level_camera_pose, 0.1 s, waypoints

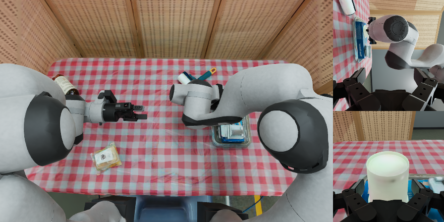R 310 804 343, 91 43 -1, -1 0 -100, 85. L -97 686 267, 100 -1 -2, -1 -100 1, 85. Camera 878, -1 93 37, 100 1 0
R578701336591543499499500400085 L476672317600499498499400501085

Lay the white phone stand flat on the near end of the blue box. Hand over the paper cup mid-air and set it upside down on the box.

R577702336590544500499501400085 L476672317600499499499400501085
